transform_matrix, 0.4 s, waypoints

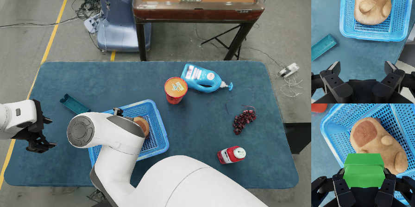R 428 140 189, 30 -1 -95, -94 16 -30, 59. L 366 364 269, 6 -13 -99, -90 -43 0, 85. Camera 253 -31 859, 38 3 -92, 5 -100 -2
right matrix: -0.152 -0.941 0.302 0.428 -0.988 0.155 -0.013 0.140 -0.034 -0.301 -0.953 0.189; gripper: 0.059
left matrix: 0.425 -0.903 0.061 0.366 -0.894 -0.429 -0.132 0.364 0.145 0.002 -0.989 0.269; gripper: 0.085

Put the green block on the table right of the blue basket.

right matrix: -0.143 -0.947 0.286 0.421 -0.990 0.137 -0.042 0.126 0.000 -0.289 -0.957 0.192; gripper: 0.019
left matrix: 0.421 -0.905 0.060 0.366 -0.896 -0.425 -0.130 0.364 0.143 0.001 -0.990 0.269
